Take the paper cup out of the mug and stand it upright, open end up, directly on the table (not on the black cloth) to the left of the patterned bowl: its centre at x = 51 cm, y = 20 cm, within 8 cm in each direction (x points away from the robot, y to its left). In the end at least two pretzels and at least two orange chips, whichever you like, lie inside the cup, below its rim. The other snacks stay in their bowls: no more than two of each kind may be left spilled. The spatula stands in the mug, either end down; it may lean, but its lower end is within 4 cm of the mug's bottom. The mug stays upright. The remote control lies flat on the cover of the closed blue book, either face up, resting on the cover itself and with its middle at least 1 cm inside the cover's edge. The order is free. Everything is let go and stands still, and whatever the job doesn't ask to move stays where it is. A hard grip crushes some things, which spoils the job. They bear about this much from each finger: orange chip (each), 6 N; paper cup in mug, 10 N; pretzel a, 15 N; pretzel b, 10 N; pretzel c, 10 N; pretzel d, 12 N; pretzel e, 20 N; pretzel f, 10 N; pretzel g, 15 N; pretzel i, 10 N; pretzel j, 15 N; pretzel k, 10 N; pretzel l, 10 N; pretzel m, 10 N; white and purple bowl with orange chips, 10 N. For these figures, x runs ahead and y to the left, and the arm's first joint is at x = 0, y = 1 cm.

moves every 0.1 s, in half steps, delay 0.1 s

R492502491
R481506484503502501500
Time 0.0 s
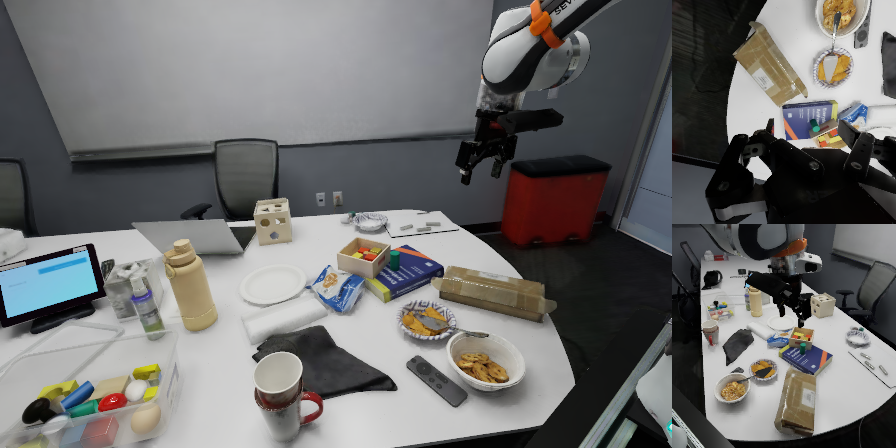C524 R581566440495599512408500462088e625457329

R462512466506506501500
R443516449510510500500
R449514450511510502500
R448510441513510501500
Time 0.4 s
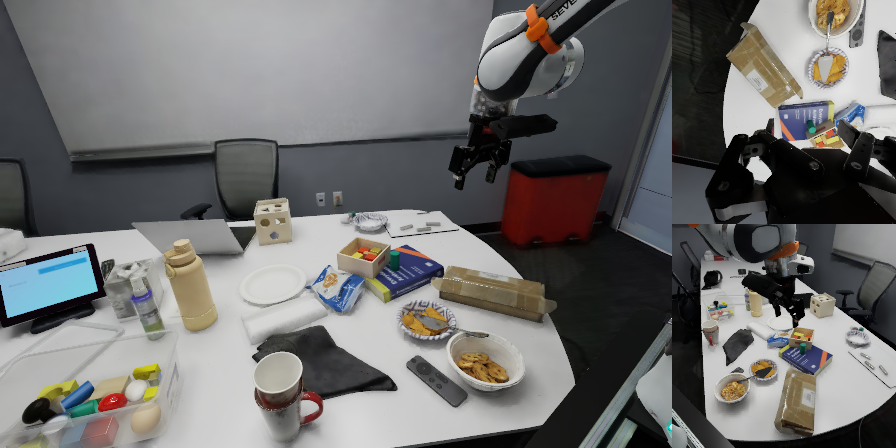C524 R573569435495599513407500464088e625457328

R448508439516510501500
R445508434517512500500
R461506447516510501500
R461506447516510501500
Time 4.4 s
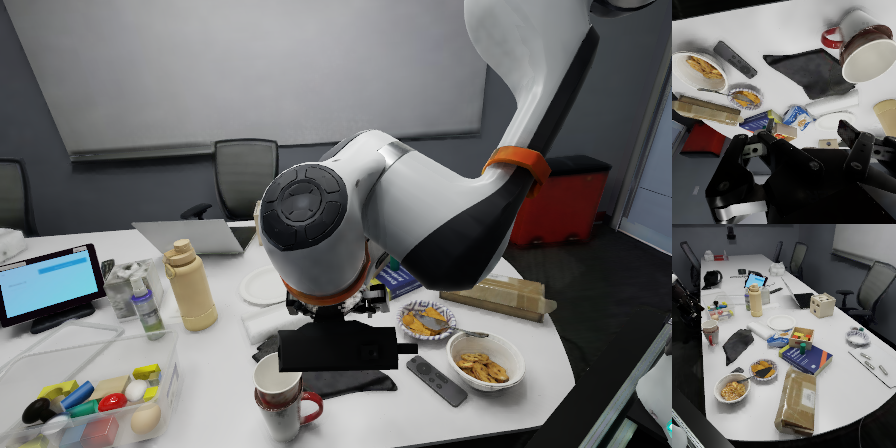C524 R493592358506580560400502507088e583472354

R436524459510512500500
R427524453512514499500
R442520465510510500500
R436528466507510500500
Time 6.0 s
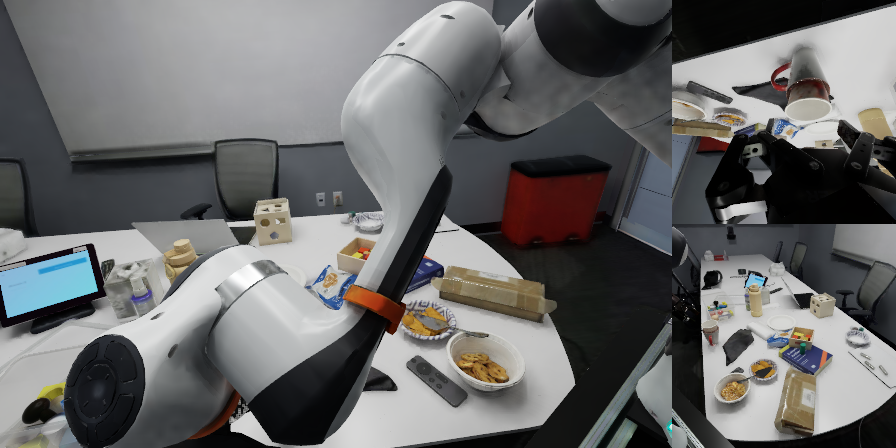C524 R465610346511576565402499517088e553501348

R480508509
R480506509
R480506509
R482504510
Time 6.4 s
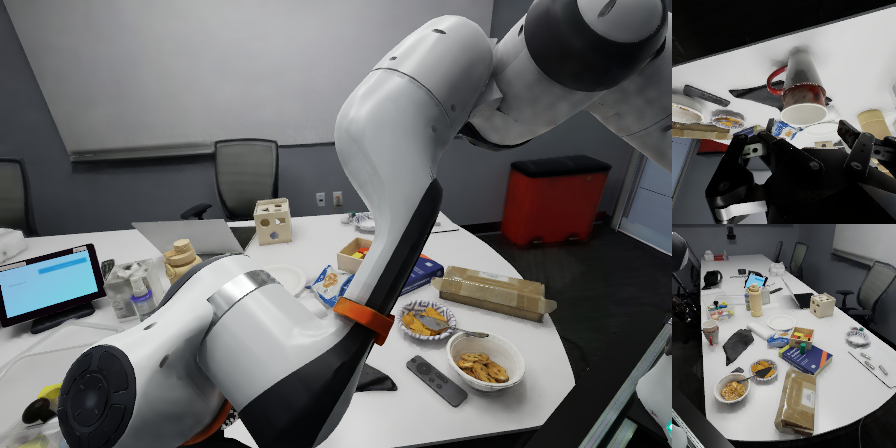C524 R463612347511576565402499518088e551504348

R487500509
R490498510
R491494508
R494492509
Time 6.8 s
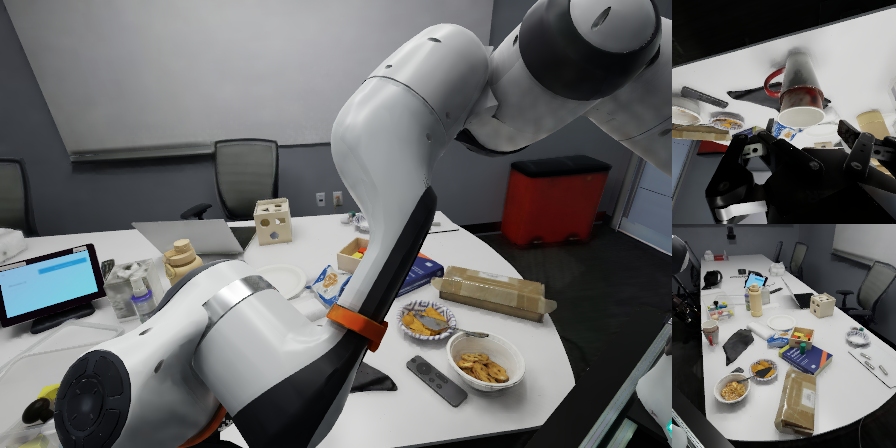C524 R462613347511576565402499518088e551505347

R494492509
R496492508504498495500
R496492508504498495500
R496494508
R495494506
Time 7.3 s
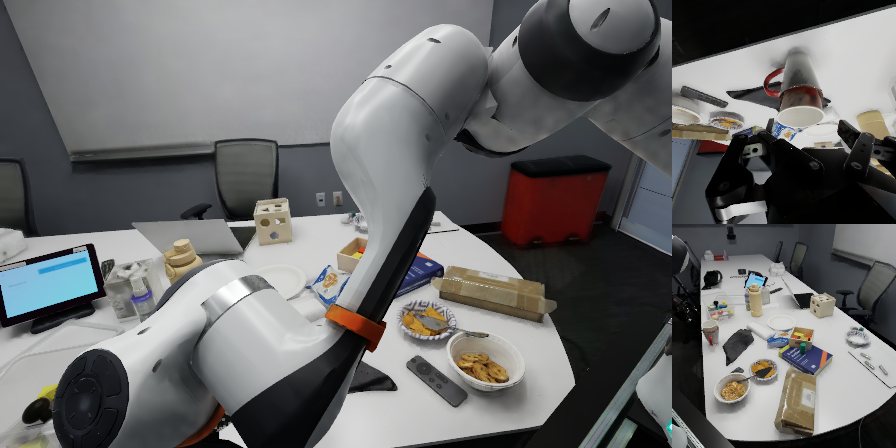C524 R462613347511576565402499518088e551505347

R495494506
R496494505
R498496504
R498496504
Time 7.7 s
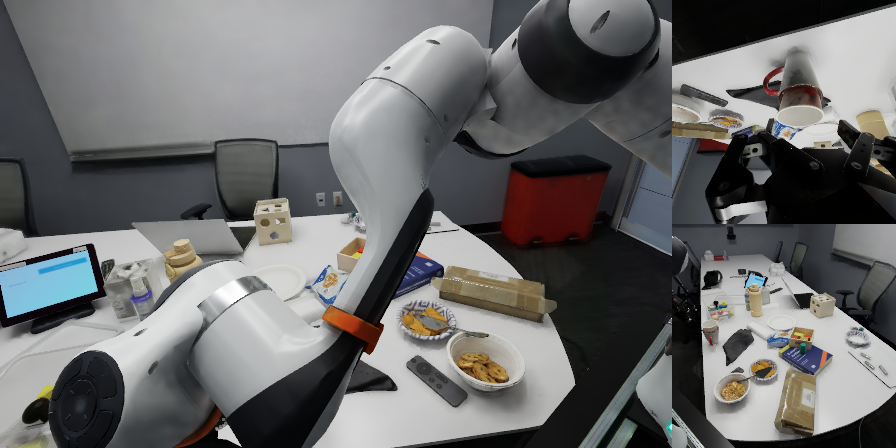C524 R461613347511575565402500518088e550506347

R498496504
R498494504
R498494504
R499494506
R499494506
R499496506
R499494506
R498494504
R498494504
R498494504
R498496504
R498496504
R499496503
R499496503
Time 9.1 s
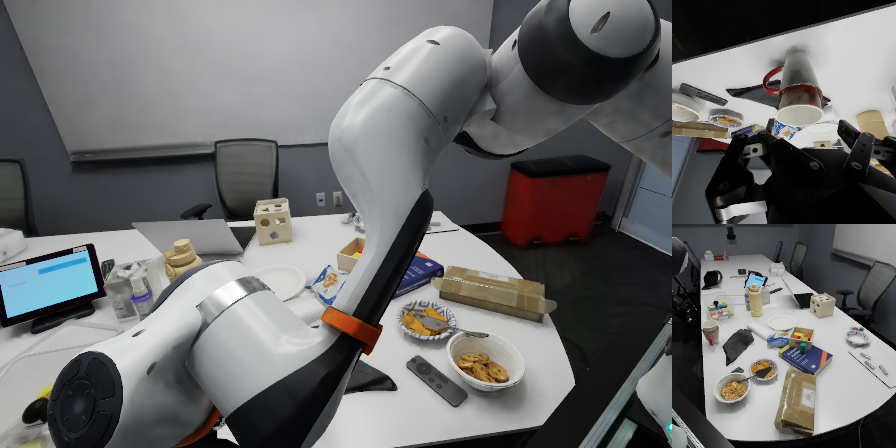C524 R461613348512575566402500518088e550506347

R499496503
R502502506
R501510509
R503526515503500501500
R502540521506500501500
R503550525
R500556524
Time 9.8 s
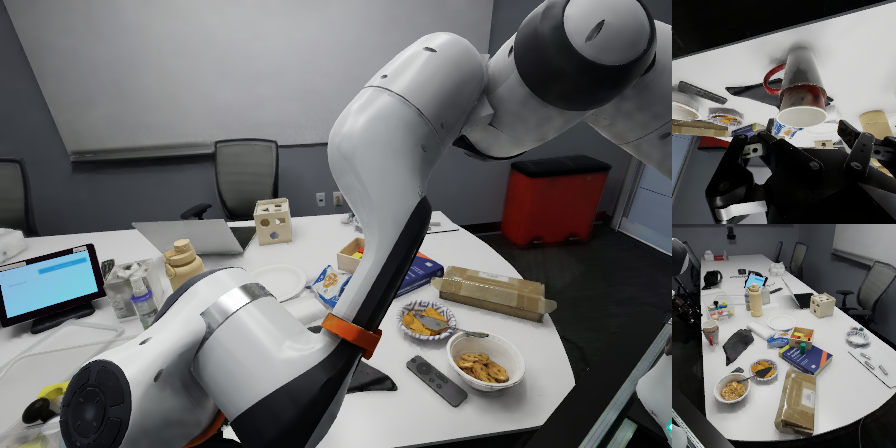C524 R463616351513573567402502518088e549508347

R497552524
R496546522502500506500
R493530515500500507500
R493524512500500507500
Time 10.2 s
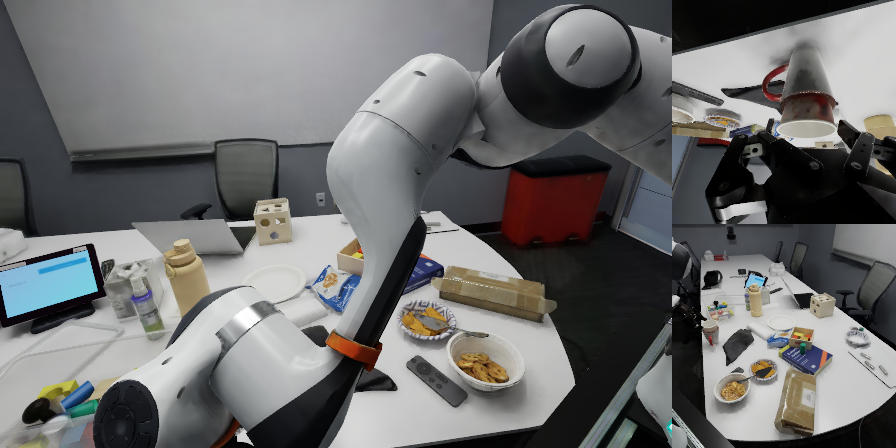C524 R464623355514571569401503517088e548511347

R492522510498500508500
R492520510498502508500
R494520509498502508500
R495520511497502507500
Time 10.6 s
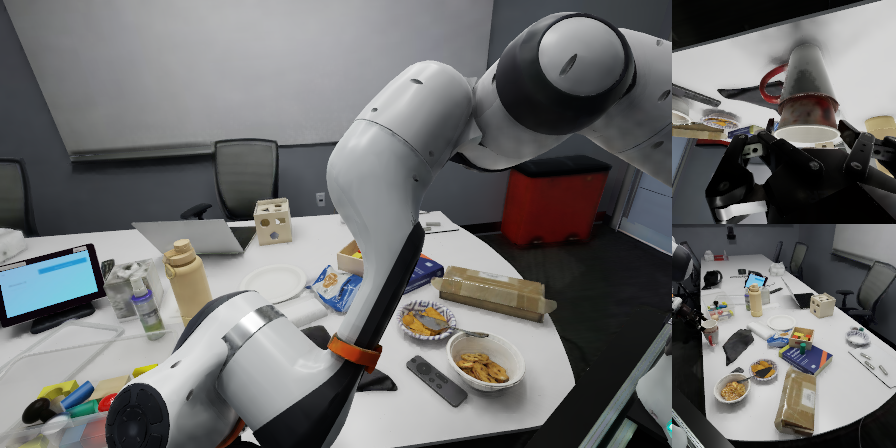C524 R464625357513571569401502517088e548512348

R495522511497500507500
R494520509497500507500
R494518509497500507500
R495518506497500507500
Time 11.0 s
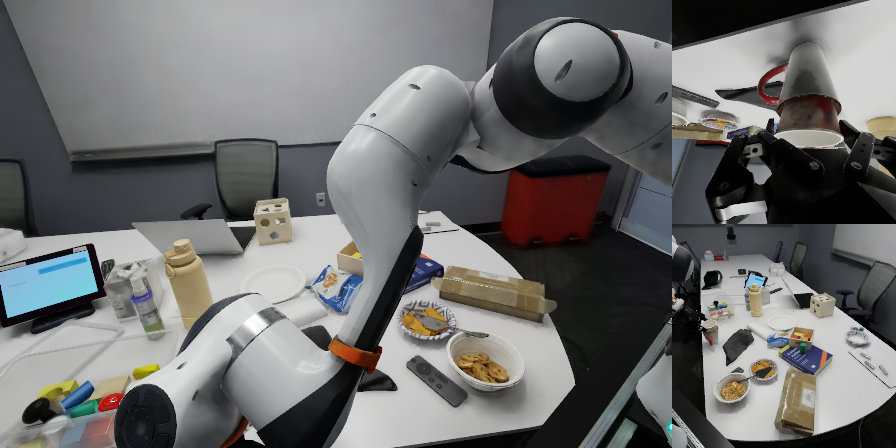C524 R464627358513571569401502517088e548512348

R493514505496502508500
R494512502496502508500
R494510502496502508500
R493508500497502507500
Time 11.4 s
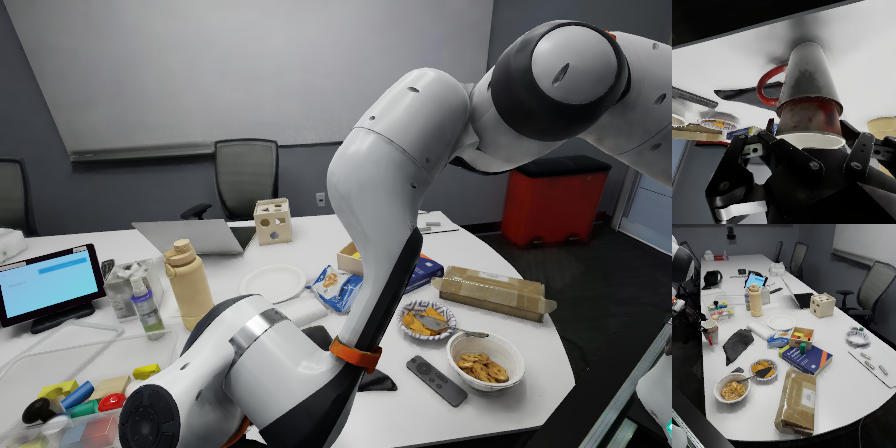C524 R464627359513571569401502517088e548513348

R493508500497502507500
R494508499497502507500
R494508499497502507500
R494508499497500507500
R494508499497500507500
R494508499497500507500
R494508499497500507500
R494508499497500507500
R497508499497502507500
R500506500
R503504501
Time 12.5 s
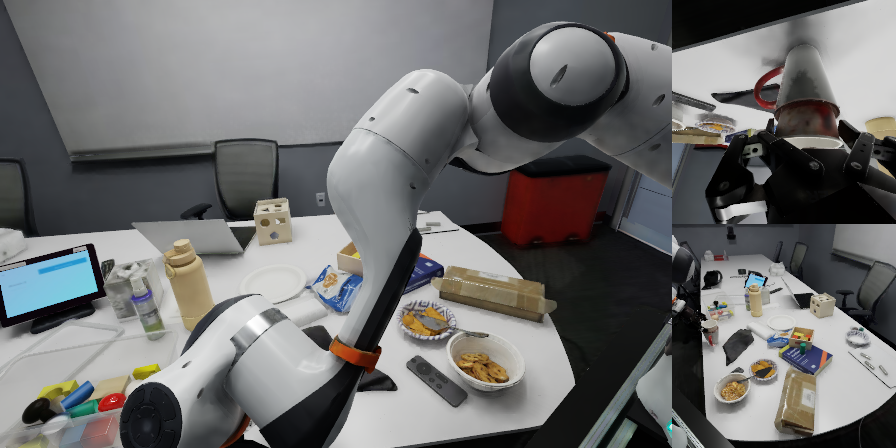C524 R463628359512572568401500517088e548513349

hold
hold
hold
R504500499
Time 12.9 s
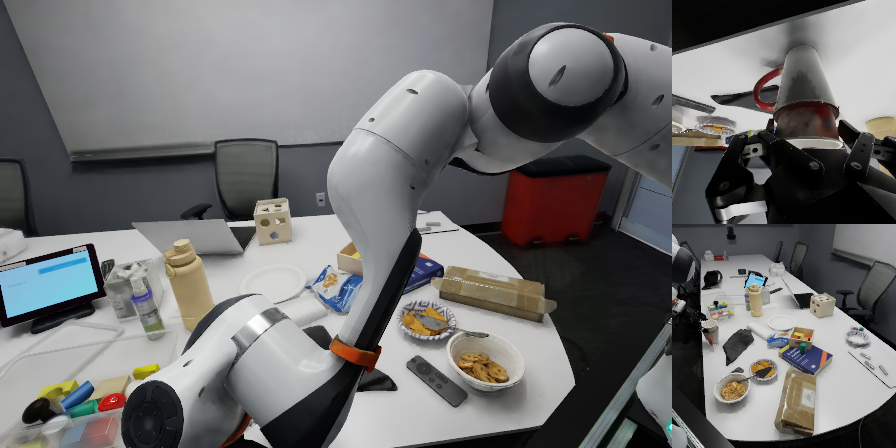C524 R463629359511572568402499518088e548513349

R504498499
hold
R503496501
R500496500
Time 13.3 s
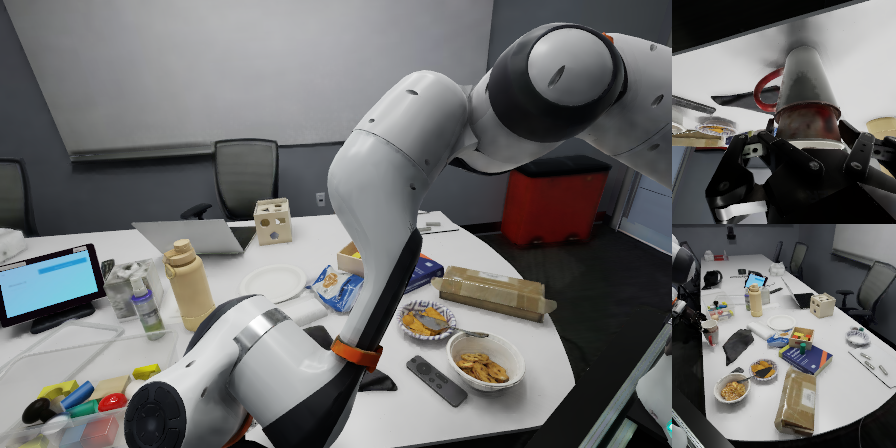C524 R463629359511572568402499518088e548513349

R500496500
R500494500
R500494500
R500494500
R500494500
R500494500500498500495
R500494500500498500495
R502494499
R502494499
R502494499
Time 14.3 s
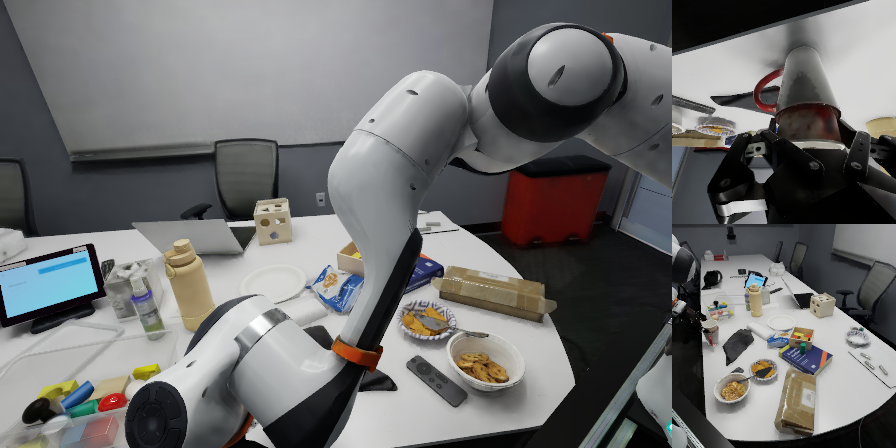C524 R463629359511573568402499517083e548513349

R503494501
R503494501
R503494501
R502494499
R502494499
R502492499
R502492499
R501490502
R502488503
R502482506
R503476508
R503458508
R503442505
R504424502
R508414497
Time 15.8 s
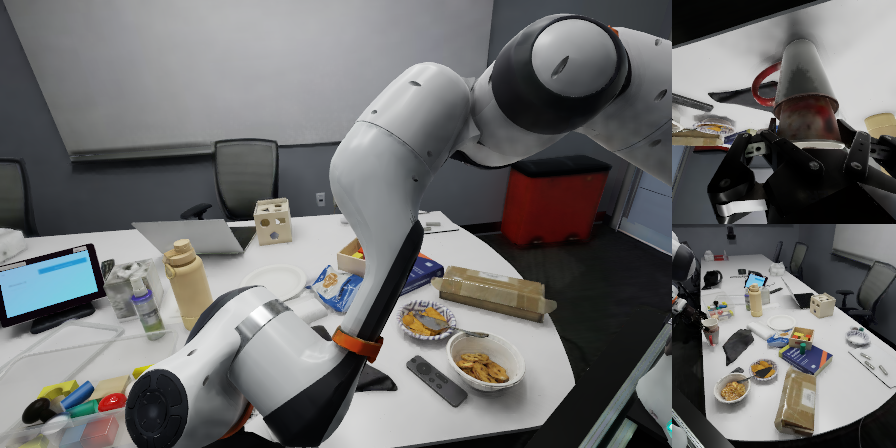C524 R462625360509572568402497517083e550510350

R512408497
R517406496500500493500
R521408498499500491500
R521412498500500490500
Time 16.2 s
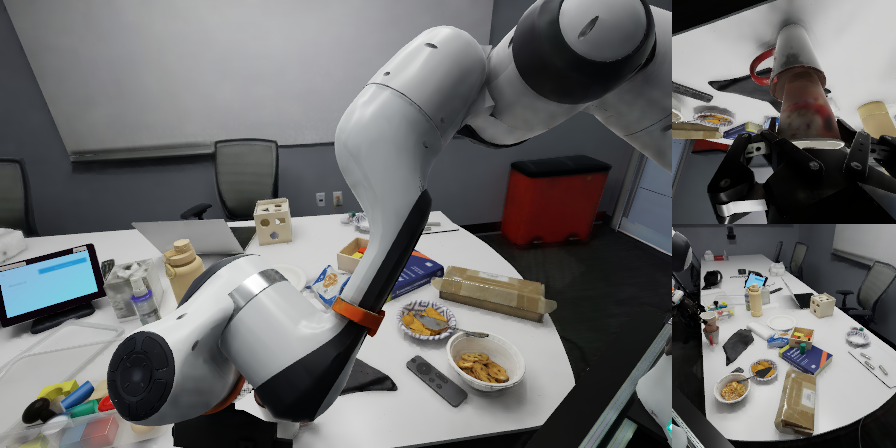C524 R461613360508573568402495517083e552503349

R522428500500500490500
R521442498500500490500
R521462498499500491500
R519476496499500491500
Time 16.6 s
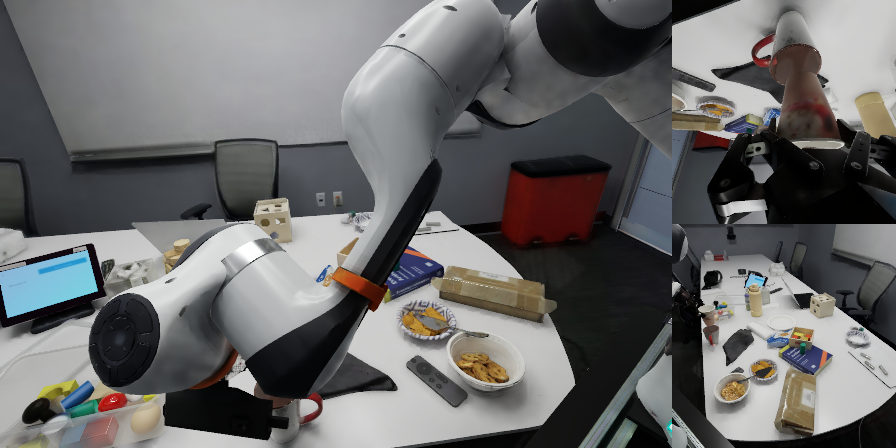C524 R461604360508572569402495517083e555498349

R519486496499500491500
R519488496499500491500
R517488496499500491500
R515486497499502491500
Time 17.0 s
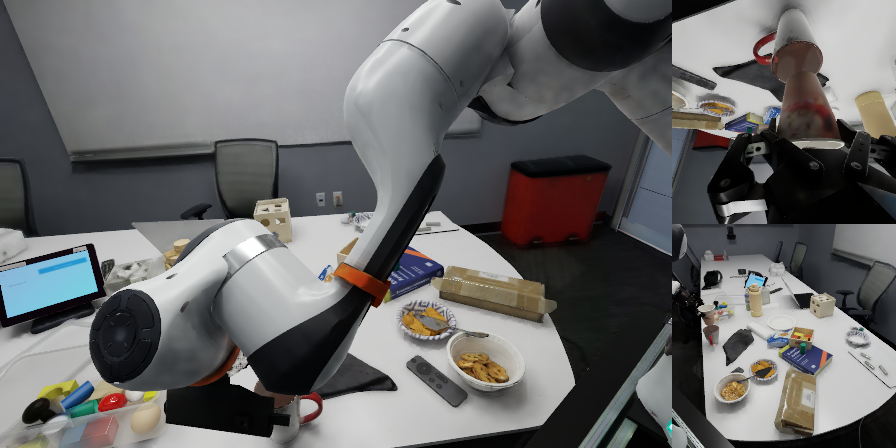C524 R462604360508572569401495517083e555497349

R515486497499502491500
R515486497499502491500
R514486495499502491500
R512486497499502491500
R512486497497500492500
R512486497497500492500
R512486497497500492500
R512486497497500492500
R513486494497500492500
R511486495500500493500
R508490497
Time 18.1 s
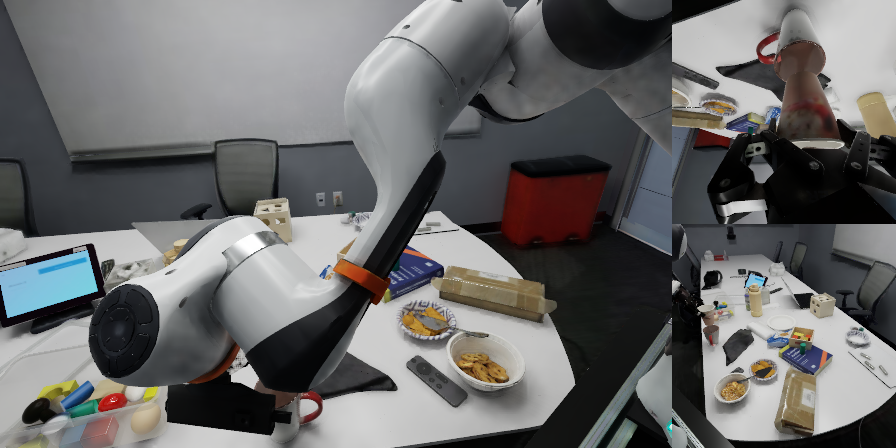C524 R462603360510573568401497517083e556497349

R509494499
R507496500
R506496498
R506496498
R506496498
R506496498
R506496498
R506496498
R503496498
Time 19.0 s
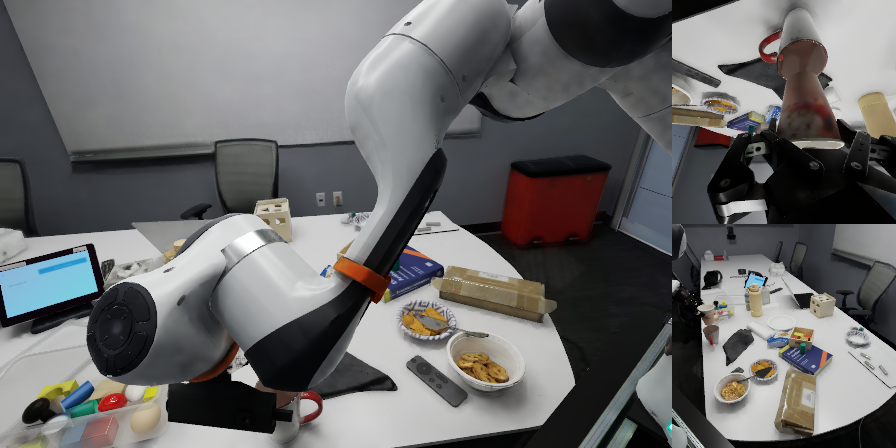C524 R463603360511572568401499517083e556497349

R502496499
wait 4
R506500508
R512502518
R528504541
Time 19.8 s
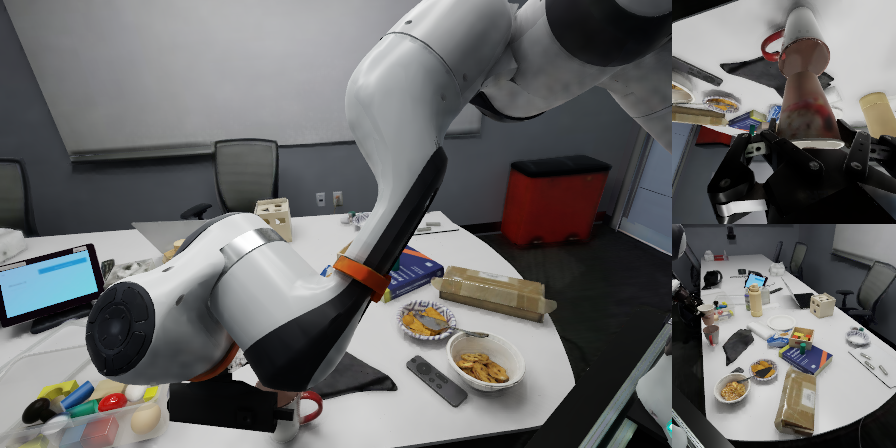C524 R464603360511572568401499517083e556496349

R544508564
R540508562
R542512568
R546512570
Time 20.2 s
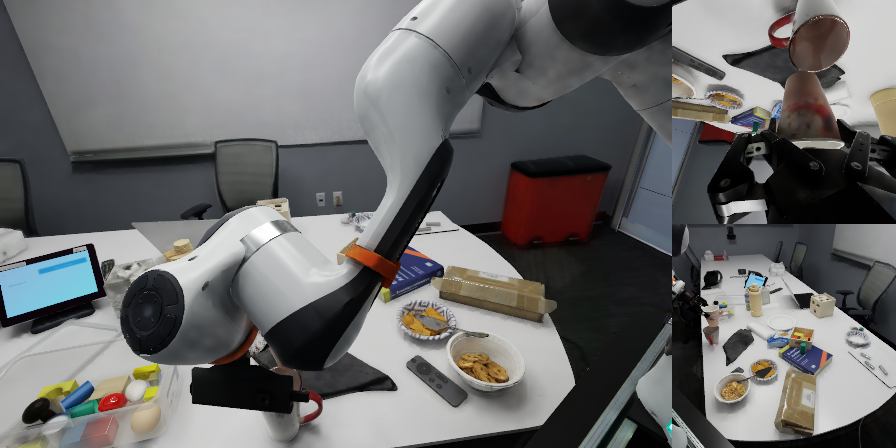C524 R470603369514571569402501519083e559493352

R549514575498496504500
R553518580499496506500
R551520581499496506500
R549522578499494506500
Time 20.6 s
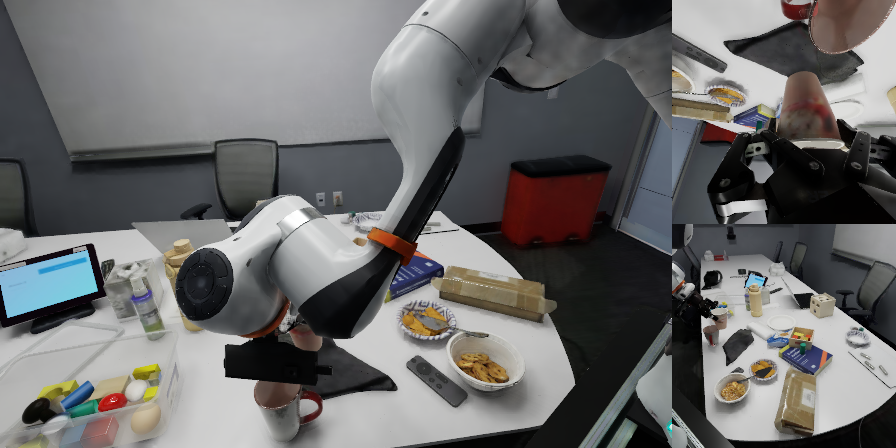C524 R478606380515572568402502520083e564489356

R545532573500494507500
R543540570500494507500
R541544567500494507500
R537552564500496507500
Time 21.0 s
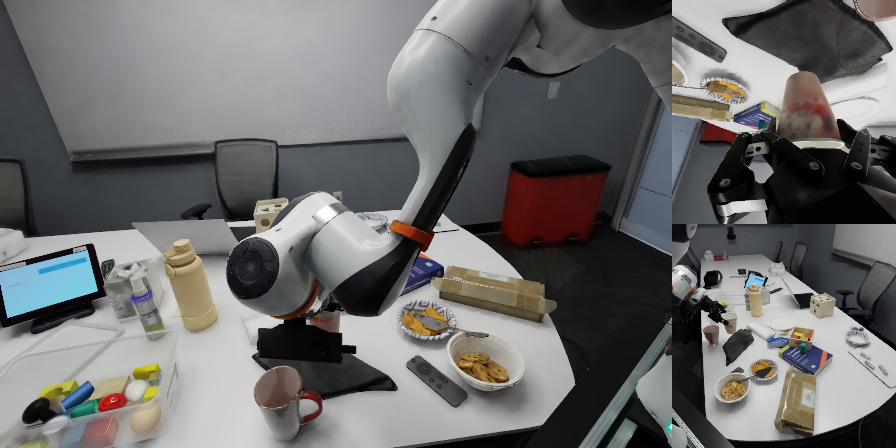C524 R487611392515572568402503519083e568487360

R536556563501496509500
R534558559501496509500
R532564558500496510500
R532568558498498508500
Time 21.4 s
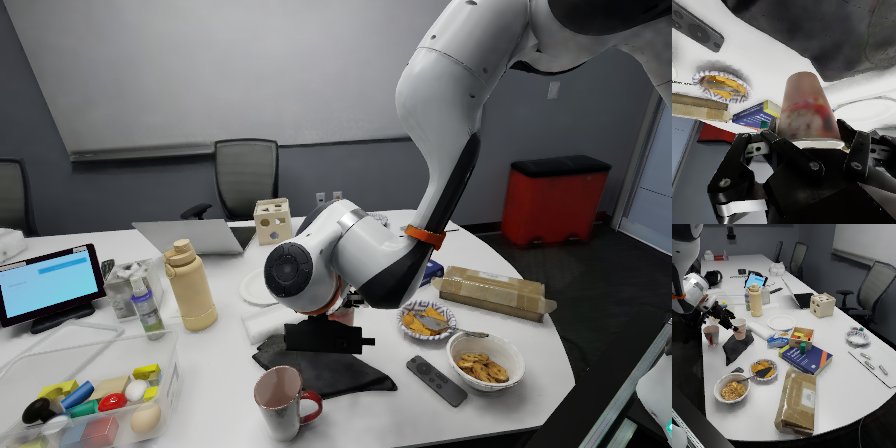C524 R494618402515571569402503518083e570487364

R528570556497498509500
R520574547497498509500
R513572537497498509500
R506568527497498509500
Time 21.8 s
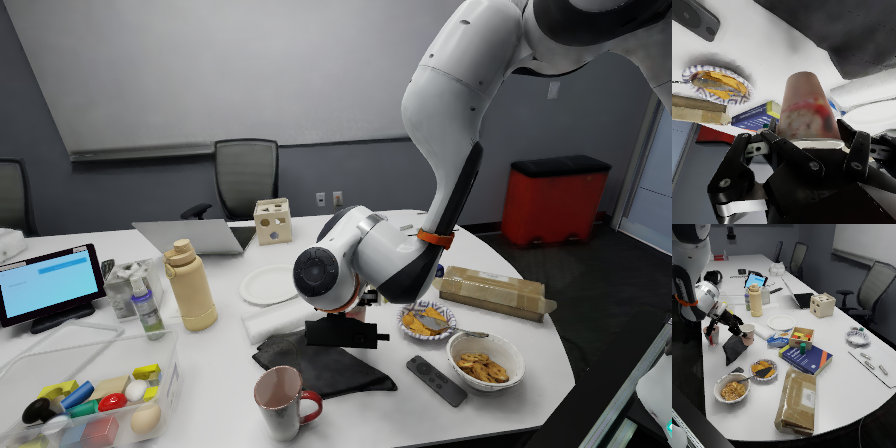C524 R501625411514571569402503518083e570489367

R499558516498498508500
R491554508498498508500
R488550503497498509500
R482548502497498509500
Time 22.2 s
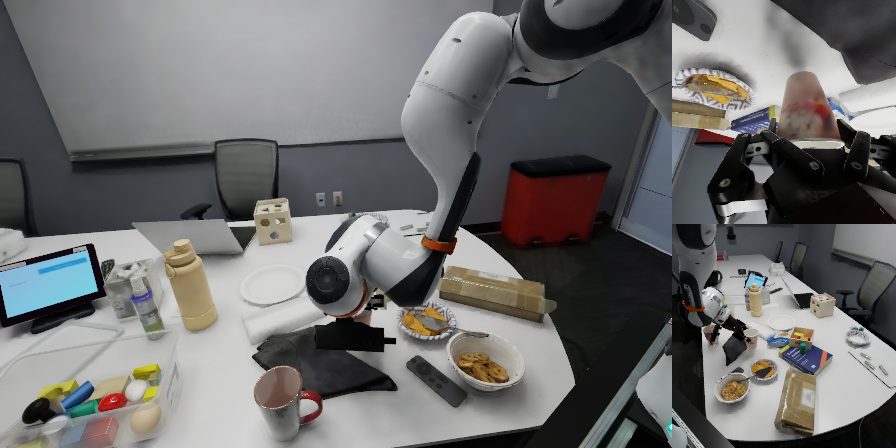C524 R503631413514571569402503518083e570491369

R481546504497498509500
R479540505498498508500
R478540503498498508500
R475540503498498508500
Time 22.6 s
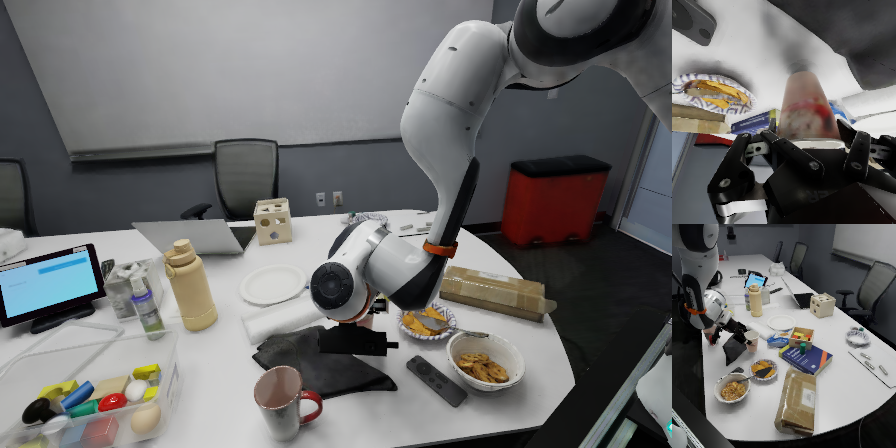C524 R504633413514571569402503518083e569493370

R474538501498498508500
R474536501498498508500
R474534501498498508500
R474532501498498508500
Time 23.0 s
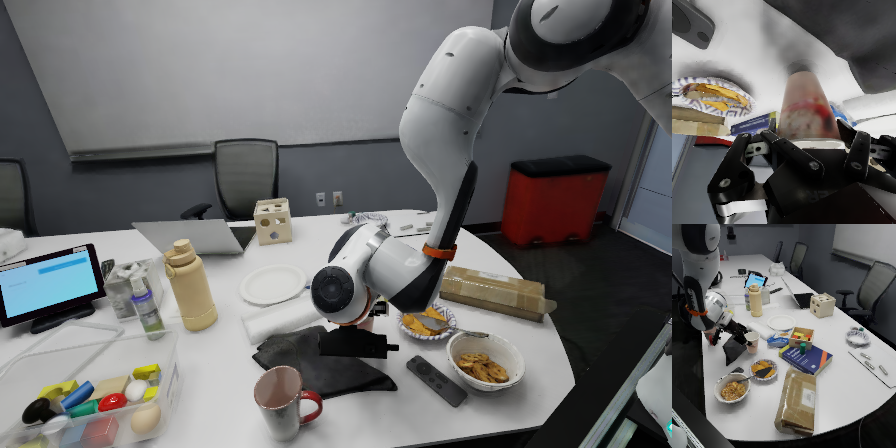C524 R504635413514571568402503518083e568494371

R474528501498498508500
R474526501498498508500
R474526501498498508500
R476526500498498508500
R476526500498498508500
R476526500498498508500
R476526500498498508500
R476524500498498508500
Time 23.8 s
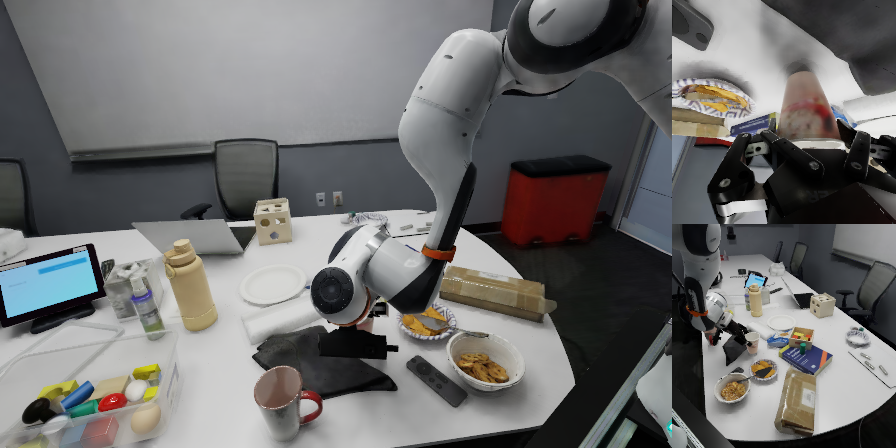C524 R504636413514572568402502517083e568495371

R478522500500500507500
R486516500
R487510499
R490506500
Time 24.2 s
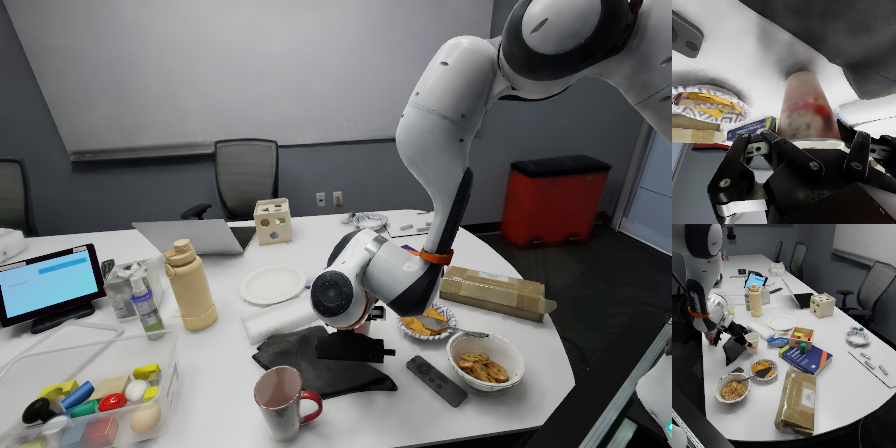C524 R502638413512572568402500518083e567496372

R491504501
R493504500
R493504500
R494506499
R496504501
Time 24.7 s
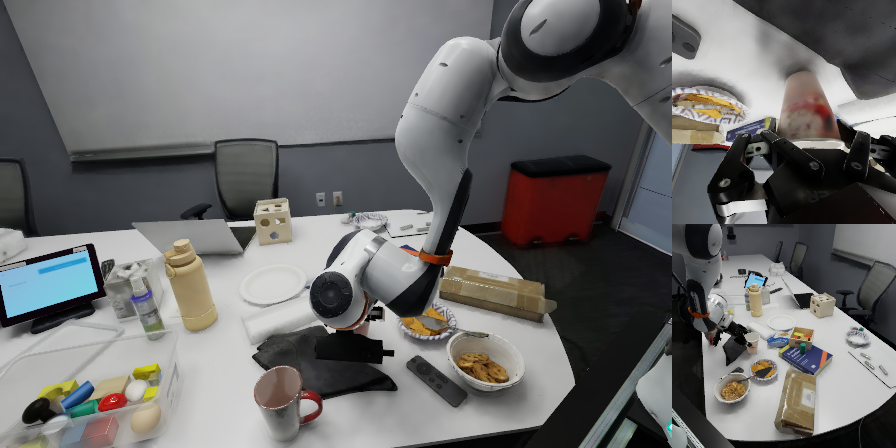C524 R502638413512572568402500518083e567497372

R496504501
R496504501
R494504499
R494504499
R496504498
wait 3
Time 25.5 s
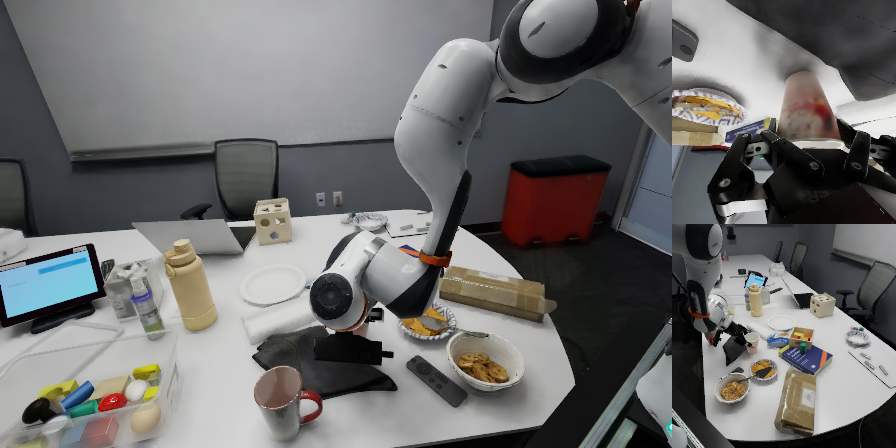C524 R501639413511572568402499518083e567497372

hold
hold
R501500502500500500505
R500500500500500500505
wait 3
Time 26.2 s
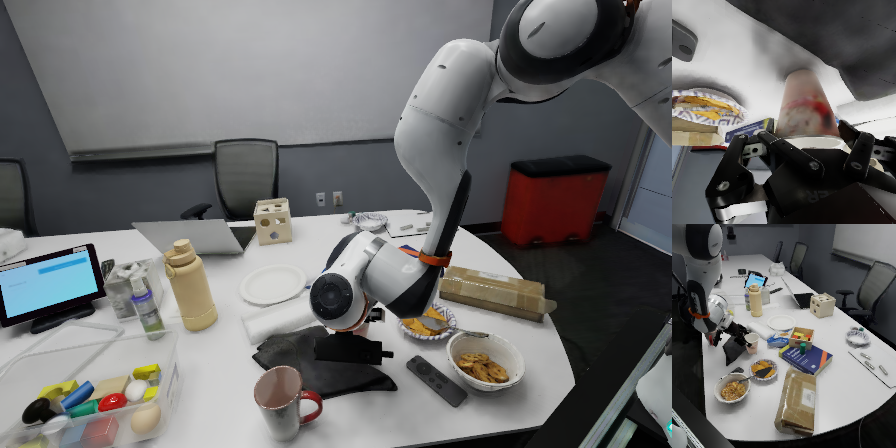C524 R501639413511572568402499517088e566497371

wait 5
R500498500
hold
R499488491
R498480482
R495460465
R496440452
R501420441497500499500
R511406434498498497500
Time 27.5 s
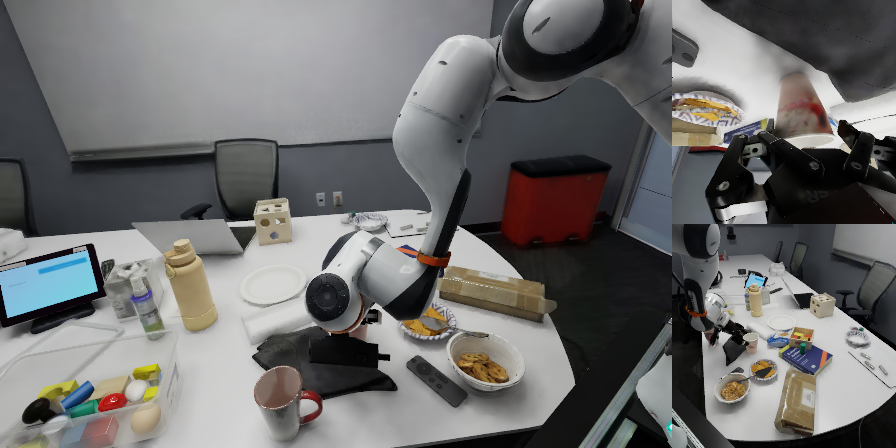C524 R497635408509573567401497517088e567494369

R529414436491488494469
R547428441484480491469
R560450447474472491471
R571464451469466490481
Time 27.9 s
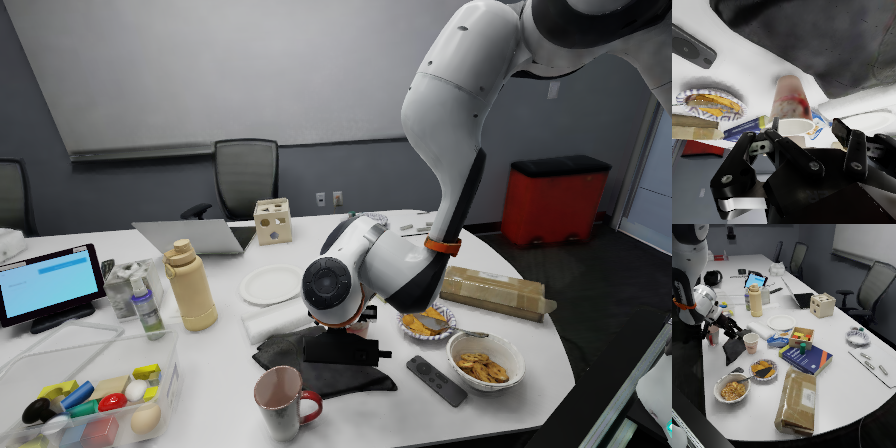C524 R496627399504577563400497509067e572487366

R574472456466464489490
R574474456466462489500
R572474453466462489500
R570474450467462491500
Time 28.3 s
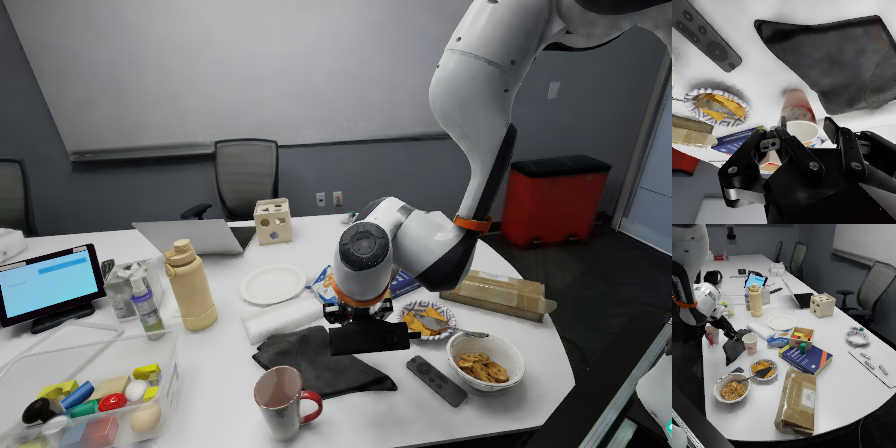C524 R503626393495588548400499491056e580479366

R574478456467462491500
R579484463468460488500
R590494475468460485500
R597504482470460484500
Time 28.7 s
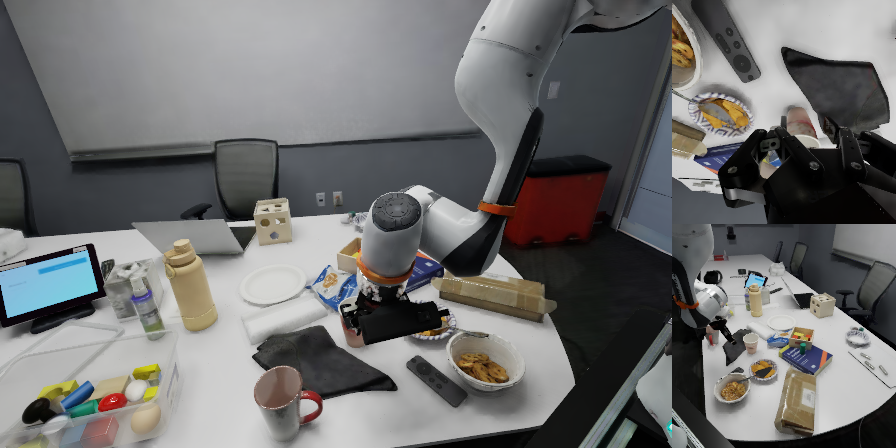C524 R511626388491595530404500472056e588476368

R600510487469462483500
R600512487469462483500
R596514488471462483500
R585514486474466486500
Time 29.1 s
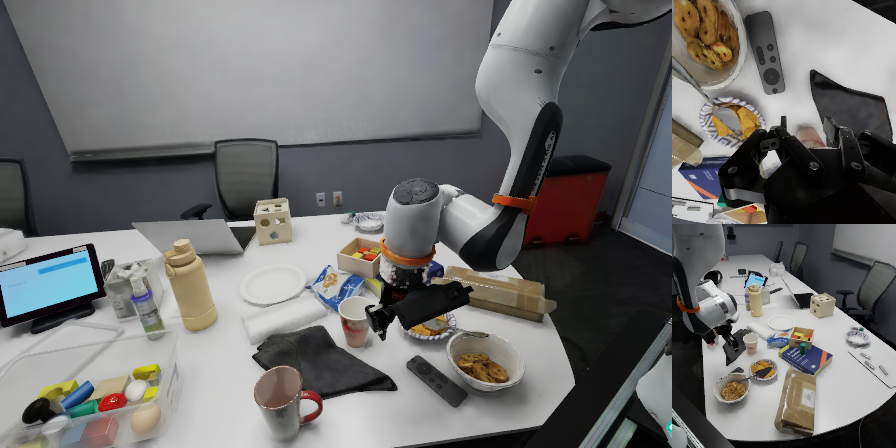C524 R524629388495599514410502456056e595475372

R569514484478472489500
R552518484483478492500
R538522484487484495500
R529522485488488496500
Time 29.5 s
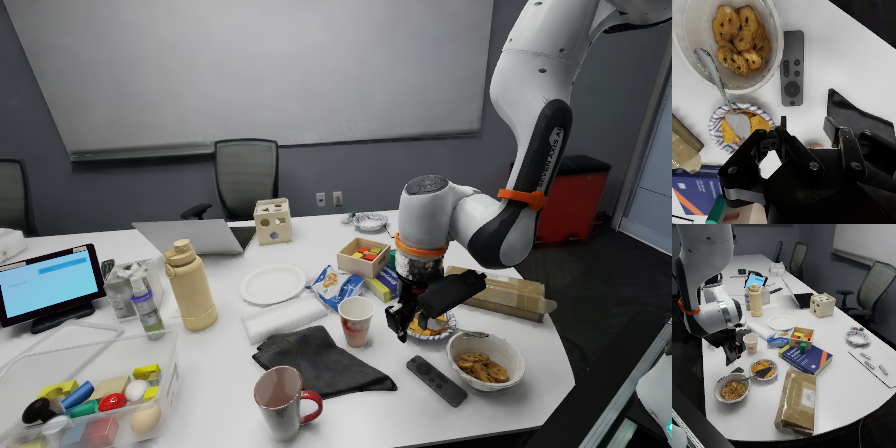C524 R532632388498600505416502446056e599475376

R524522486489490495500
R522520490491490497500
R517512493493492497500
R515514497494494499500
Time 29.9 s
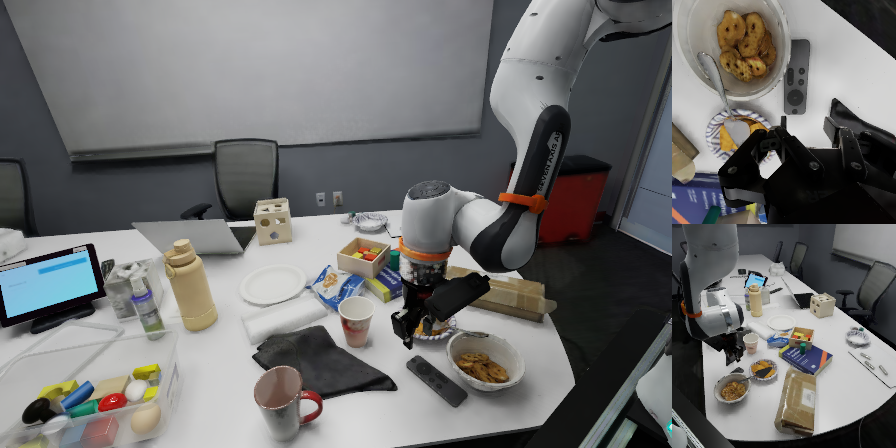C524 R534635386500600502418501443056e600477378

R513514501
R511518502
R508516502
R506512501
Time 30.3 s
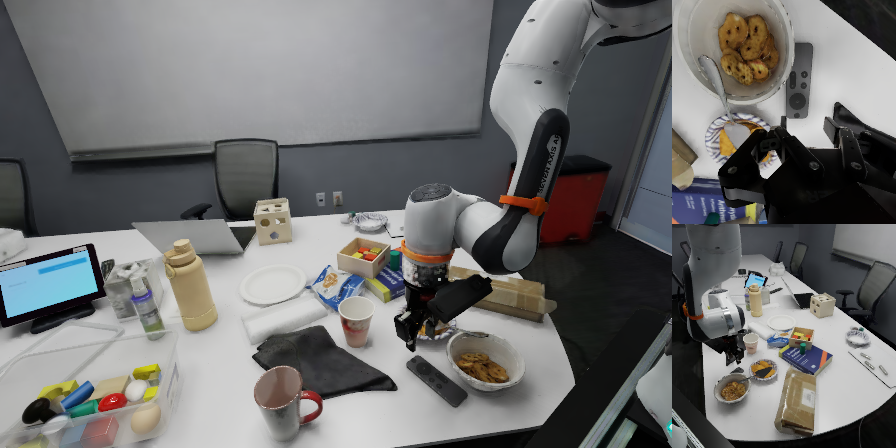C524 R536637386500600500418500443056e600478380

R500506500
hold
hold
hold
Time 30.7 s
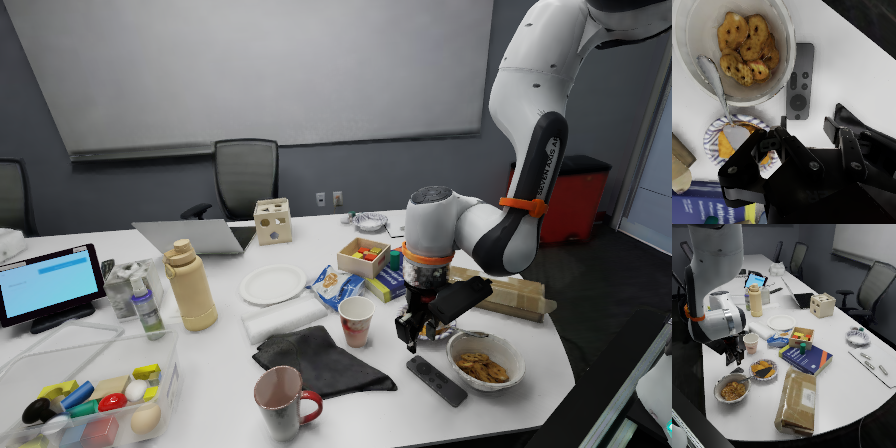C524 R536637386499600500418500443056e600479380

hold
hold
R504510502
R504518502
R504538502
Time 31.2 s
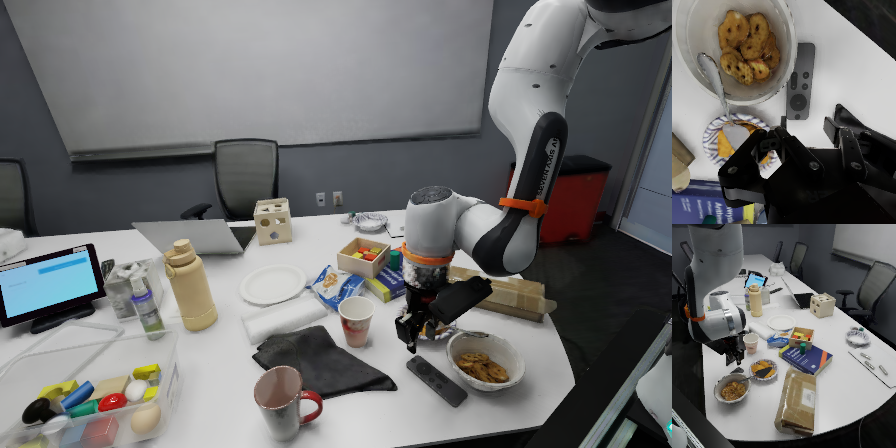C524 R536638386500600500419500441056e599480381

R502554499
R501562497499502498500
R498562497
R493548497
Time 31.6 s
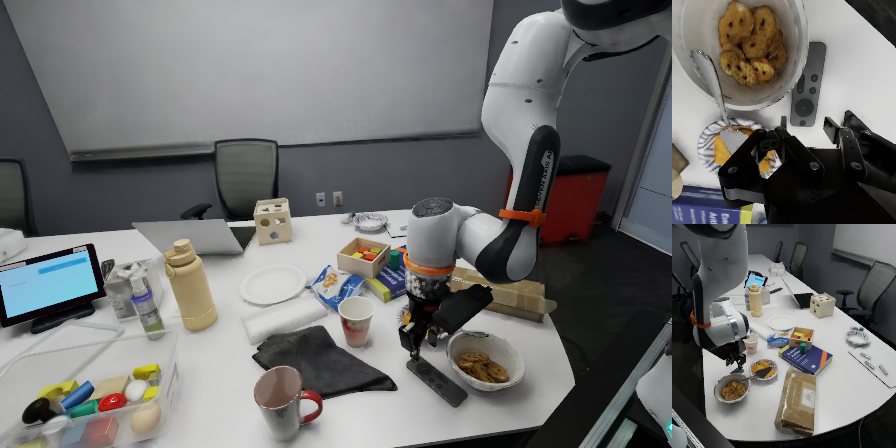C524 R538646386501600500421501439056e596484384

R492540498
R491532501501506502500
R493524500501506502500
R493520500501506502500
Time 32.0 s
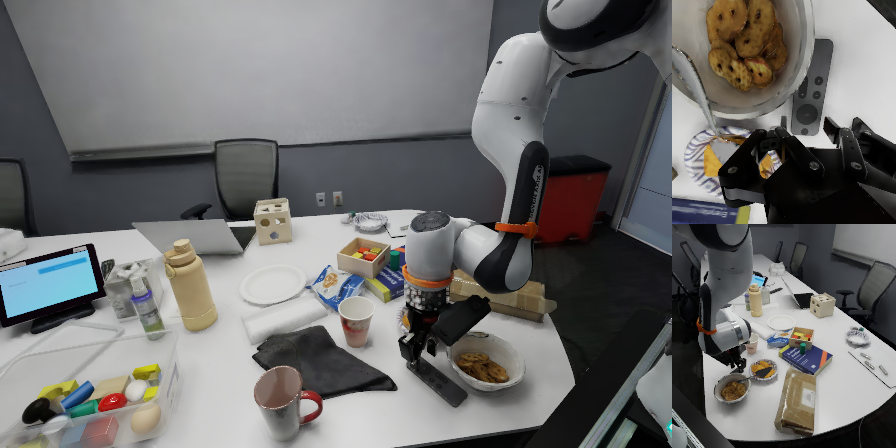C524 R538651386501600500421501439056e592489387

R493518500501506502500
R493518500501506502500
R494516499501506502500
R494514499499506503500
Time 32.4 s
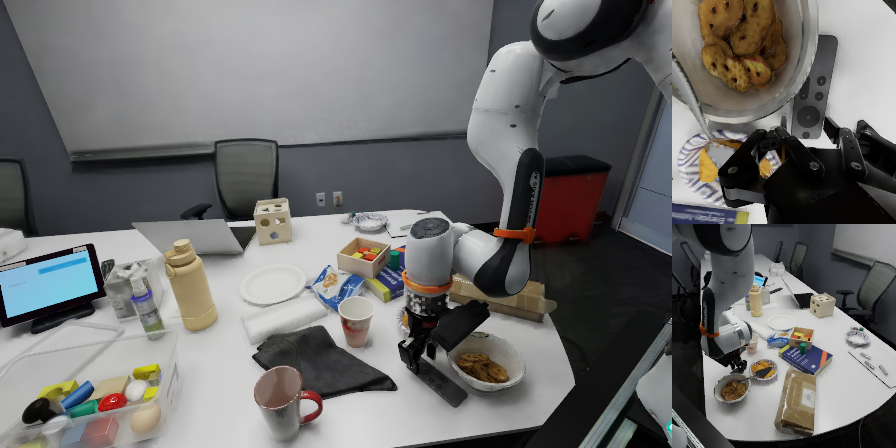C524 R538654387501600500421501439056e590491388

R494512499498506501500
R494508499498506501500
R494504499
R496502498
